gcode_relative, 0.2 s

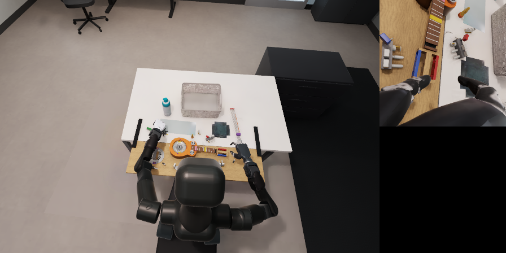R 442 -223 166, 36 58 -73, 86 9 50, 35, tips -17 92 168, -16 149 178, -33 104 137, -39 104 115, -53 104 115. L 616 301 32, -1 10 -99, 93 -37 -5, 27, tips 42 108 148, 41 163 146, 50 116 106, 63 116 91, 86 113 82. Camera -88 29 1286, 52 3 -86, 8 -100 2

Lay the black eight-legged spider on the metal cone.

T1 G91 G1 X-2.6 Y-25.1 Z4.1 A-1.5 B-2.5 C-4.2 S40.6
T2 G91 G1 X0.0 Y0.0 Z0.0 A0.0 B0.0 C0.0 S32.7
